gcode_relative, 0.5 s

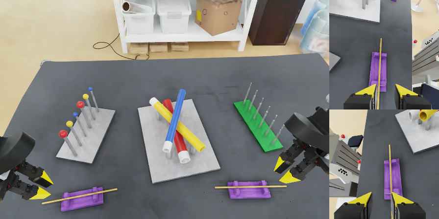R 415 -252 93, -27 48 -84, 95 0 -30, 25. L 392 291 95, -10 -49 -86, -96 -17 21, 24. Camera 183 23 592, 66 -1 -75, -2 -100 -1

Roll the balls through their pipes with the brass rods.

T1 G91 G1 X1.0 Y0.2 Z-34.8 A0.0 B-0.1 C0.0 S24.3
T2 G91 G1 X1.5 Y1.8 Z-35.9 A0.0 B-0.1 C0.0 S23.9
